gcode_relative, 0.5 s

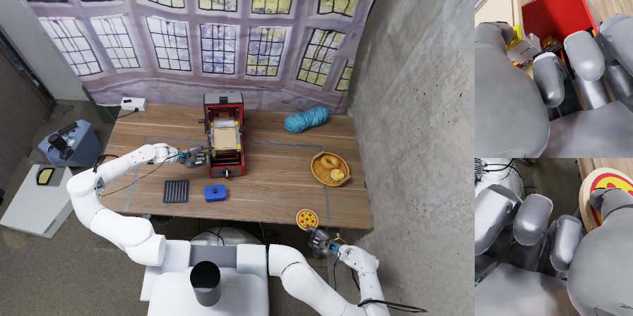R 262 -404 2, 54 84 -8, 11 2 99, 6, tips -38 -157 231, -38 -169 231, -15 -137 142, 7 -135 145, 23 -142 130. L 568 78 201, 29 -96 0, 0 0 -100, 25, tips -36 147 230, -36 183 231, -12 139 145, 10 140 147, 28 145 133. Camera -161 -49 1350, 52 0 -86, 4 -100 2

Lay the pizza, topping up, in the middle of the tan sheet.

T1 G91 G1 X1.8 Y-0.1 Z24.2 A0.0 B-0.1 C0.1 S0.0
T1 M100 (thumb) 0.6 -1.3 -0.8
T1 M100 (index) 0.3 0.9 -0.4
T2 G91 G1 X0.0 Y0.0 Z0.0 A0.0 B0.0 C0.0 S0.0
